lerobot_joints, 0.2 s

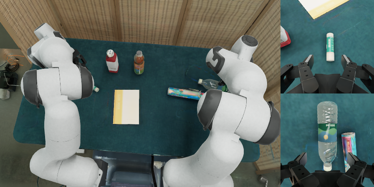R joints -9 17 -12 -121 4 136 37, 540 -451 143, -1 -1 -100, -97 26 1, 85. L joints -11 36 33 -104 -39 101 117, 523 338 95, -29 -47 -83, -86 52 0, 59. Camera -22 -26 1188, 38 2 -93, 7 -100 1
{"right_j1.pos": -9.2, "right_j2.pos": 16.6, "right_j3.pos": -11.6, "right_j4.pos": -120.7, "right_j5.pos": 3.6, "right_j6.pos": 136.4, "right_j7.pos": 37.4, "right_grip.pos": 100, "left_j1.pos": -10.6, "left_j2.pos": 35.9, "left_j3.pos": 32.8, "left_j4.pos": -104.1, "left_j5.pos": -38.6, "left_j6.pos": 100.7, "left_j7.pos": 117.4, "left_grip.pos": 70}

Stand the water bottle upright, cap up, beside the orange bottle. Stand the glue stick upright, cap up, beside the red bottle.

{"right_j1.pos": -9.8, "right_j2.pos": 15.8, "right_j3.pos": -11.3, "right_j4.pos": -120.4, "right_j5.pos": 5.0, "right_j6.pos": 135.3, "right_j7.pos": 35.4, "right_grip.pos": 100, "left_j1.pos": -11.2, "left_j2.pos": 34.1, "left_j3.pos": 33.2, "left_j4.pos": -106.7, "left_j5.pos": -38.2, "left_j6.pos": 101.5, "left_j7.pos": 117.8, "left_grip.pos": 69}
